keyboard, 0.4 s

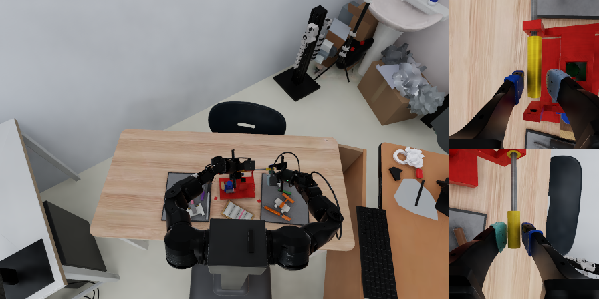R 190 1112 492, -56 59 58, -3 -71 70, 13. L 57 1113 488, 49 84 24, 4 25 -97, 24. Camera 1246, -2 88 47, 100 2 0

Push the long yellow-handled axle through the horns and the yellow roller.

R> x13 L> a19 r40 s21 k3 q5 l3
